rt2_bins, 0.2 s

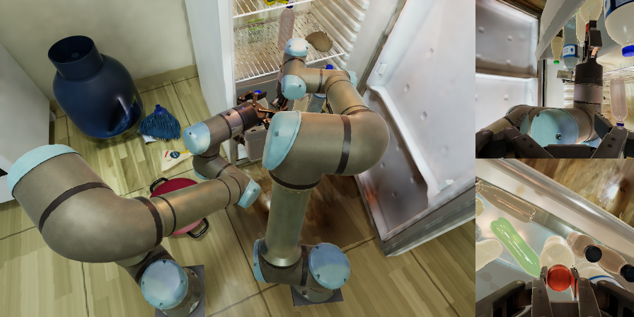R 633 -211 327, 6 7 -100, -65 76 1, 33. L 463 -143 558, 56 -80 -21, 82 58 0, 87. Camera -127 22 1187, 53 -3 -85, -10 -99 -2

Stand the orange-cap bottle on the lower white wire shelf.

0 127 119 174 127 129 116 254 128 128 128 128 128 128 0
